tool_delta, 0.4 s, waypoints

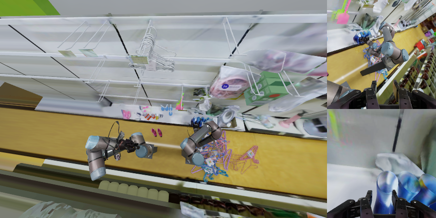R 433 1572 381, 8 58 81, 100 -7 -5, 43. L -253 767 1, 70 71 -8, 55 -61 -58, 36. Camera 1898, -6 92 38, 100 6 0

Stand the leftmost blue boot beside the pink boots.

R517490560496494504499 L500500500500500500501
